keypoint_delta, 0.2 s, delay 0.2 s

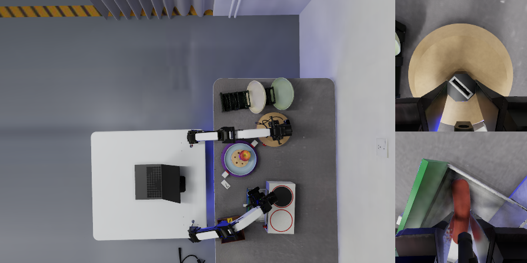R 337 1968 -415, -3 100 -2, 89 4 46, 23. L 440 1907 9, 23 97 7, 29 0 -96, 40. Camera 2005, -1 100 0, 100 1 0

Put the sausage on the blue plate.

R502498499485500493511501507 L500500500488500538512500462
